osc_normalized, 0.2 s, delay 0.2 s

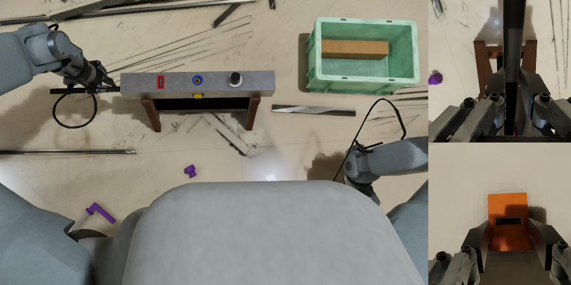R 32 -416 19, -50 -9 -86, -18 98 0, 41. L 425 319 235, 0 -26 -97, 100 1 0, 14. Camera 101 26 1196, 16 0 -99, -2 -100 0

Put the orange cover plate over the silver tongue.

[0.176, 0.222, 0.137, 0.013, -0.004, -0.175, 1.00, 0.003, -0.003, 0.055, 0.000, 0.000, 0.000, 1.00]
